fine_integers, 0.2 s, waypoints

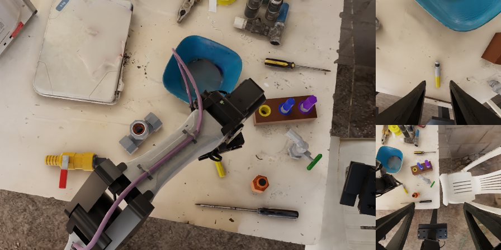R 272 -278 308, 45 -1 -90, -2 -100 1, 90. L 332 -16 67, 0 -3 -100, 45 -89 3, 42. Camera 142 12 990, 23 4 -97, 17 -99 0
27238,-27775,30813,30487,-278,7173,8960,33174,-1568,6708,30250,7229,-86,4183

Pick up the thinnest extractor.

27237,-27774,30814,30487,-278,7173,8960,32966,-1363,6517,30518,7424,-183,4111
